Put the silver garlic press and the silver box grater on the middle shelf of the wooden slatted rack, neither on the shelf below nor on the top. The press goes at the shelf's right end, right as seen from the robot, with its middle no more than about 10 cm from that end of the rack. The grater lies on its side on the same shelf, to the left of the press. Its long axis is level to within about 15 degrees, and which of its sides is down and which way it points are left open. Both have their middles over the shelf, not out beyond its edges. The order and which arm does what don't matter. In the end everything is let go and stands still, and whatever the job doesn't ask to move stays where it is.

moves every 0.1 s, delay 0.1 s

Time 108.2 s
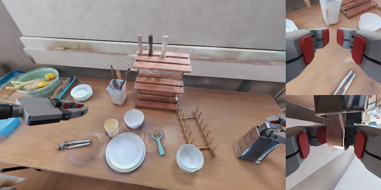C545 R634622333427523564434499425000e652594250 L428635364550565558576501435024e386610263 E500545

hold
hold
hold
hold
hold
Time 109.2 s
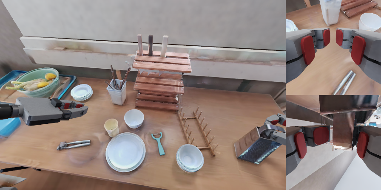C545 R634622333427523564434499425000e652594250 L428635364550565558576501435023e386610263 E500545

hold
hold
hold
hold
hold
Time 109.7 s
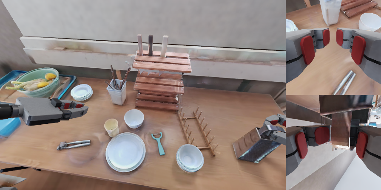C545 R634622333427523564434499425000e652594250 L428635364550565558576501435024e386610263 E500545

hold
hold
hold
hold
hold
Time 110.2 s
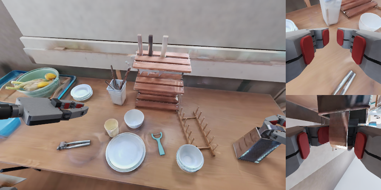C545 R634622333427523564434499425000e652594250 L428635364550565558576501435024e386610263 E500545

hold
hold
hold
hold
hold
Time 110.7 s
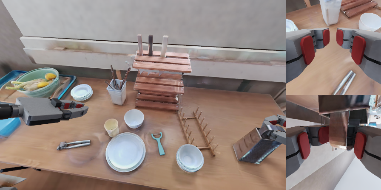C545 R634622333427523564434499425000e652594250 L428635364550565558576501435022e386610263 E500545

hold
hold
R500501499
R500502499
R500503500
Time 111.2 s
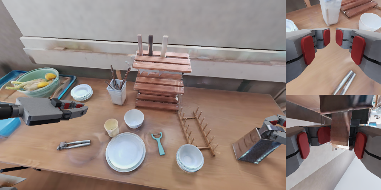C545 R634622333427523564434499425000e652594250 L428635364550565558576501435024e386610263 E500545

R500502500
R500502500
R500502500
R500503500
R500502500
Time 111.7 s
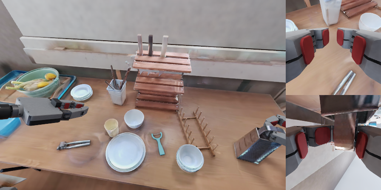C545 R634623333427523564434499425000e652594250 L428635364550565558576501435024e386610263 E500545

hold
hold
hold
hold
hold
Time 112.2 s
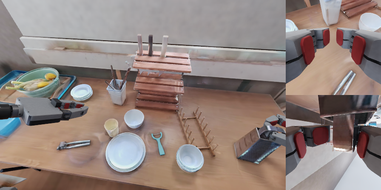C545 R634623333427523564434499425000e653594250 L428635364550565558576501435022e386610263 E500545

hold
hold
hold
hold
hold
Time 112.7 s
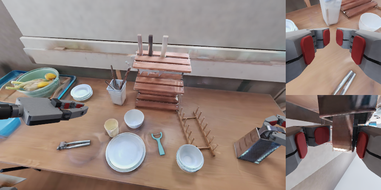C545 R634623333427523564434499425000e653594250 L428635364550565558576501435025e386610263 E500545

hold
hold
hold
hold
hold
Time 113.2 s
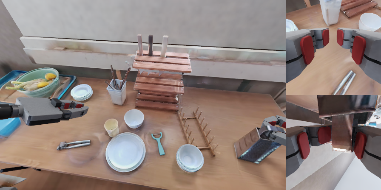C545 R634623333427523564434499425000e653594250 L428635364550565558576501435024e386610263 E500545

hold
hold
hold
hold
hold
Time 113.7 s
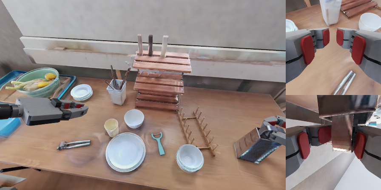C545 R634623333427523564434499425000e653594250 L428635364550565558576501435022e386610263 E500545

hold
hold
hold
hold
hold
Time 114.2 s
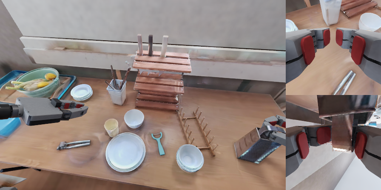C545 R634623333427523564434499425000e653594250 L428635364550565558576501435024e386610263 E500545

hold
hold
hold
hold
hold
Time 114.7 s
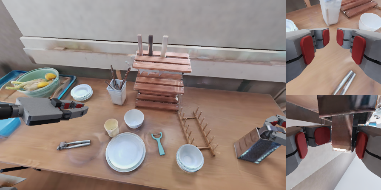C545 R634623333427523564434499425000e653594250 L428635364550565558576501435024e386610263 E500545

hold
hold
hold
hold
hold
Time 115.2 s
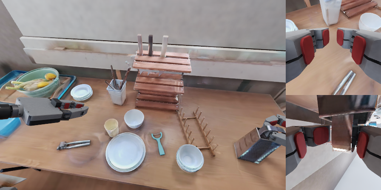C545 R634623333427523564434499425000e653594250 L428635364550565558576501435023e386610263 E500545

hold
hold
hold
hold
hold
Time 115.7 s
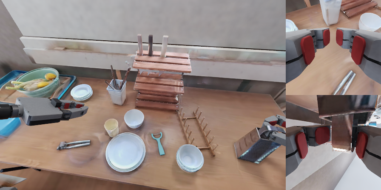C545 R634623333427523564434499425000e653594250 L428635364550565558576501435022e386610263 E500545

hold
hold
hold
hold
hold
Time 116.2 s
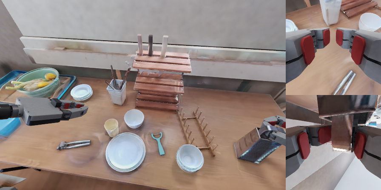C545 R634623333427523564434499425000e653594250 L428635364550565558576501435024e386610263 E500545

hold
hold
hold
hold
hold
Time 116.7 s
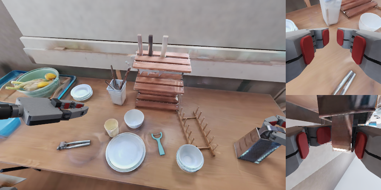C545 R634623333427523564434499425000e653594250 L428635364550565558576501435024e386610263 E500545

hold
hold
hold
hold
hold
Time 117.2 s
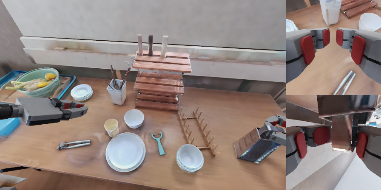C545 R634623333427523564434499425000e653594250 L428635364550565558576501435022e386610263 E500545

hold
hold
hold
hold
hold
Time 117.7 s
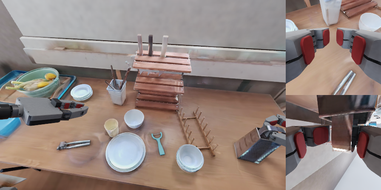C545 R634623333427523564434499425000e653594250 L428635364550565558576501435024e386610263 E500545

hold
hold
hold
hold
hold
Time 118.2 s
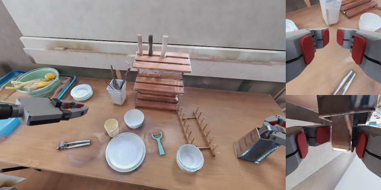C545 R634623333427523564434499425000e653594250 L428635364550565558576501435024e386610263 E500545

hold
hold
hold
hold
hold
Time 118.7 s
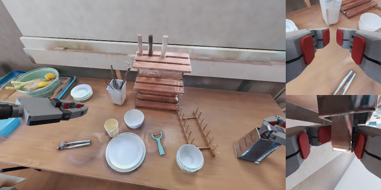C545 R634623333427523564434499425000e653594250 L428635364550565558576501435022e386610263 E500545

hold
hold
hold
hold
hold
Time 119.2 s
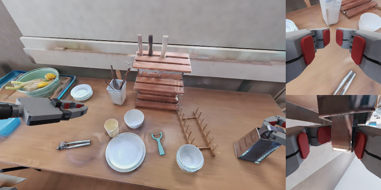C545 R634623333427523564434499425000e653594250 L428635364550565558576501435024e386610263 E500545

hold
hold
hold
hold
hold
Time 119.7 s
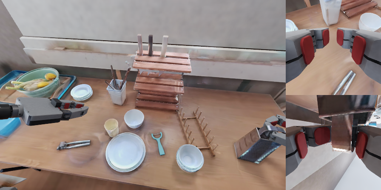C545 R634623333427523564434499425000e653594250 L428635364550565558576501435024e386610263 E500545

hold
hold
hold
hold
hold
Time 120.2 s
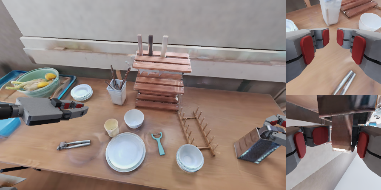C545 R634623333427523564434499425000e653594250 L428635364550565558576501435022e386610263 E500545

hold
hold
hold
hold
hold
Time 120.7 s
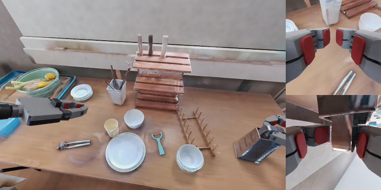C545 R634623333427523564434499425000e653594250 L428635364550565558576501435023e386610263 E500545

hold
hold
hold
hold
hold
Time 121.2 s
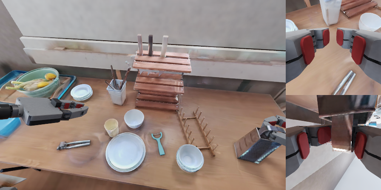C545 R634623333427523564434499425000e653594250 L428635364550565558576501435024e386610263 E500545

hold
hold
hold
hold
hold
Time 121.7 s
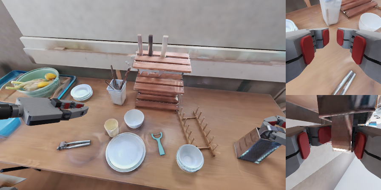C545 R634623333427523564434499425000e653594250 L428635364550565558576501435023e386610263 E500545

hold
hold
hold
hold
hold
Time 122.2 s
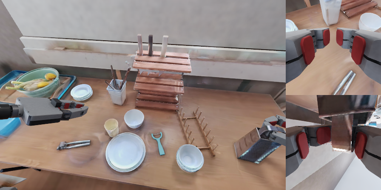C545 R634623333427523564434499425000e653594250 L428635364550565558576501435022e386610263 E500545

hold
hold
hold
hold
hold
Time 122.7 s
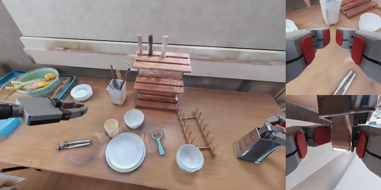C545 R634623333427523564434499425000e653594250 L428635364550565558576501435024e386610263 E500545

hold
hold
hold
hold
hold
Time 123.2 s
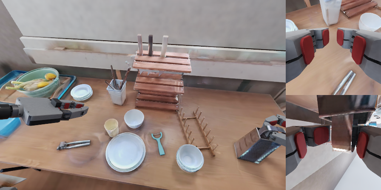C545 R634623333427523564434499425000e653594250 L428635364550565558576501435024e386610263 E500545

hold
hold
R504498496500500500514
R508496492500500500508
R507497494
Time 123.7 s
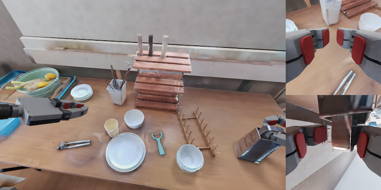C545 R635623331427523564434499425011e654592250 L428635364550565558576501435022e386610263 E500545

R507498493500500500507
R508497490500500500511
R506498492
R502499493500501500523
R500499492500501500524
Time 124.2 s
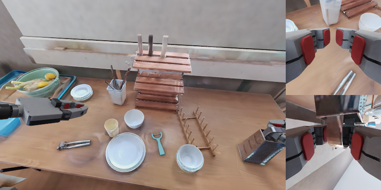C545 R638622327427523565433499425032e656590248 L428635364549565558576501435023e386610263 E500545

R498499492500500500532
R498499493500500500523
R497500494500500501529
R496500495500500500520
R496500496500500500528
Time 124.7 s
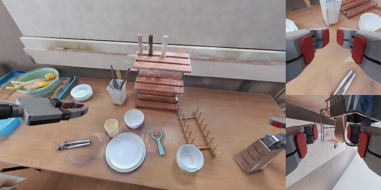C545 R637621324427523565433499425085e654593246 L428635364550565558576501435024e386610263 E500545

R496501496500500500521
R498500498499500500508
hold
R500496500498499497500
R500493500497498494500
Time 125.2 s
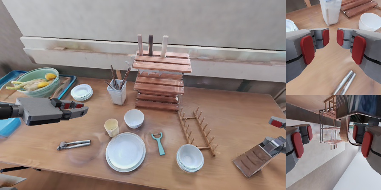C545 R636621322427525564434498425106e653595246 L428635364550565558576501435023e386610263 E500545

R500489500495497489500
R500487500493497486500
R501486501492496485500
R501487501492496485500
R500490501493496485500
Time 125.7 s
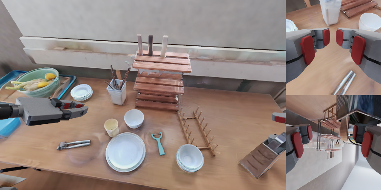C545 R636615323432550554439503421106e655590250 L428635364550565558576501435022e386610263 E500545

R500493500493496485500
R500494500492496485500
R501495500492496485500
R501496500492496485500
R500496500492496484500
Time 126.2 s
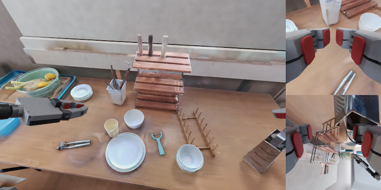C545 R636612322446574540447507415106e661578255 L428635364550565558576501435024e386610263 E500545

R500495501492496484500
R501495500492495485500
R501495500492495485500
R501495500492496485500
R501495500492496485500
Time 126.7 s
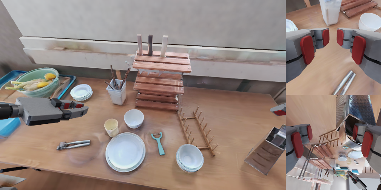C545 R636610322467592523457507410106e664561261 L428635364550565558576501435024e386610263 E500545

R500495501492496485500
R499494501492496484500
R498494501492495485500
R498495502493495485500
R498495502493495485500
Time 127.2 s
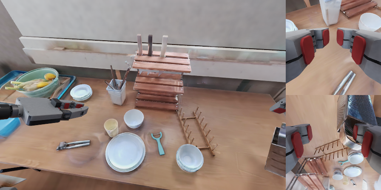C545 R637608322494600507465505406106e656548275 L428635364550565558576501435023e386610263 E500545

R498495502492495485500
R498495501492496485500
R498496501494497488500
R498497501495497492500
R499499500497498496500
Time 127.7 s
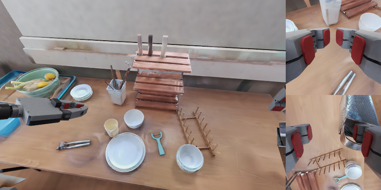C545 R636606323518598495472500404106e644542287 L428635364550565558576501435023e386610263 E500545

hold
hold
hold
hold
hold
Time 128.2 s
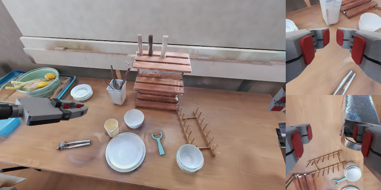C545 R636605323518598494472500404106e641541289 L428635364550565558576501435024e386610263 E500545

hold
hold
hold
hold
hold
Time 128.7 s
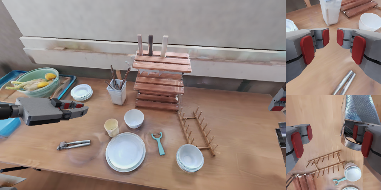C545 R636605323518598494472500404106e641541289 L428635364550565558576501435023e386610263 E500545

hold
hold
hold
hold
hold
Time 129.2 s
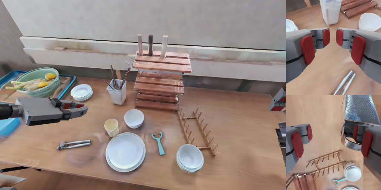C545 R636605323518598494472500404106e641541289 L428635364550565558576501435022e386610263 E500545

hold
hold
hold
hold
hold
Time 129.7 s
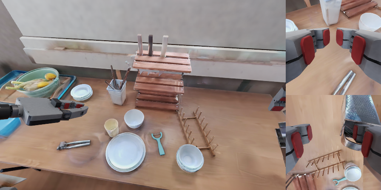C545 R636605323518598494472500404106e641541289 L428635364550565558576501435024e386610263 E500545

hold
hold
hold
hold
hold
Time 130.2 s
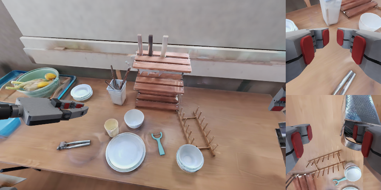C545 R636605323518598494472500404106e641541289 L428635364550565558576501435024e386610263 E500545

hold
hold
hold
hold
hold
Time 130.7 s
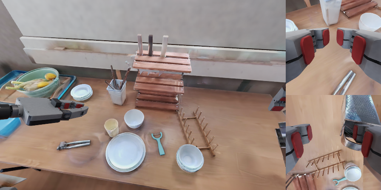C545 R636605323518598494472500404106e641541289 L428635364550565558576501435022e386610263 E500545

hold
hold
hold
hold
hold
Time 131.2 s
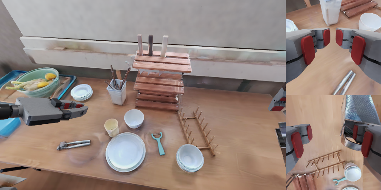C545 R636605323518598494472500404106e641541289 L428635364550565558576501435024e386610263 E500545

hold
hold
hold
hold
hold
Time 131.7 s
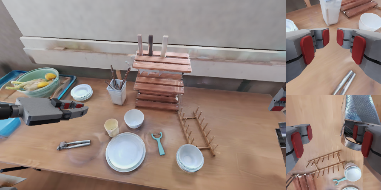C545 R636605323518598494472500404106e641541289 L428635364550565558576501435024e386610263 E500545

hold
hold
hold
hold
hold
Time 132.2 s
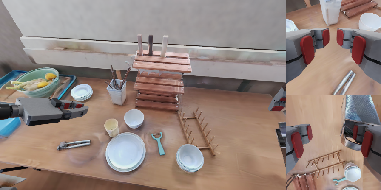C545 R636605323518598494472500404106e641541289 L428635364550565558576501435023e386610263 E500545

hold
hold
hold
hold
hold
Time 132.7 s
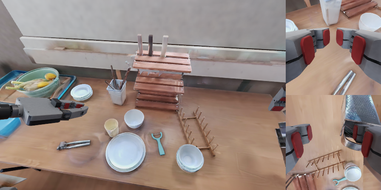C545 R636605322518598494472500404106e641541289 L428635364550565558576501435022e386610263 E500545

hold
hold
hold
hold
hold
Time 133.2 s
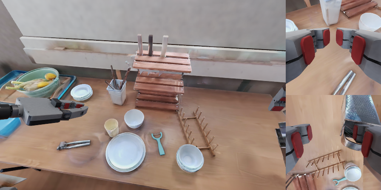C545 R636605322518598494472500404106e641541289 L428635364550565558576501435024e386610263 E500545

hold
hold
hold
hold
hold
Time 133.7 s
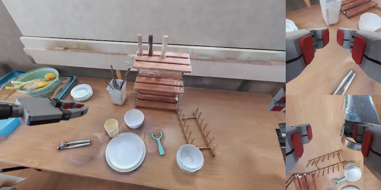C545 R636605322518598494472500404106e641541289 L428635364550565558576501435024e386610263 E500545

hold
hold
hold
hold
hold
